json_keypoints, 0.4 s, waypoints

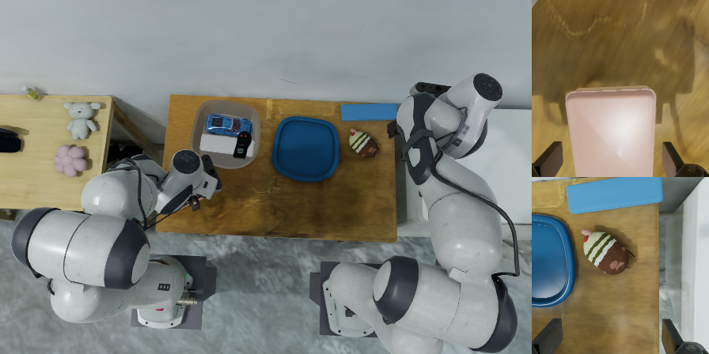R 438 -413 253, 0 14 -99, -3 -99 -14, 88. L 285 249 31, -8 16 -98, -89 -45 0, 88. Camera 69 -19 1358, 21 0 -98, 4 -100 0
{"right": {"points": [438.2, -429.4, 371.7, 439.6, -359.6, 260.2, 436.5, -466.3, 245.4]}, "left": {"points": [294.6, 229.4, 149.2, 236.7, 224.6, 31.2, 332.9, 273.3, 31.3]}}

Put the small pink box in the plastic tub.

{"right": {"points": [438.1, -429.3, 371.9, 439.4, -359.5, 260.4, 436.4, -466.2, 245.6]}, "left": {"points": [294.4, 230.3, 129.0, 237.7, 223.5, 10.5, 332.5, 274.5, 11.1]}}
